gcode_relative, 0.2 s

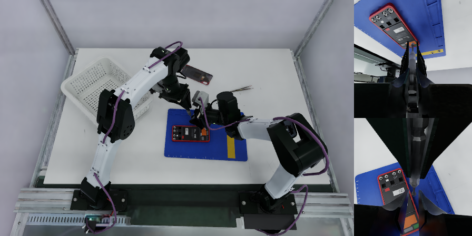R 322 -34 66, 38 82 -44, 91 -43 -1, 23. L 336 -8 133, -13 -23 -96, 90 -43 -2, 14. Camera -157 15 946, 48 1 -88, 2 -100 -1

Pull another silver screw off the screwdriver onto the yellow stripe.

T1 G91 G1 X0.0 Y0.0 Z0.0 A0.0 B0.0 C0.0 S22.9
T2 G91 G1 X-0.1 Y-0.1 Z2.0 A-0.2 B0.0 C-0.1 S0.0
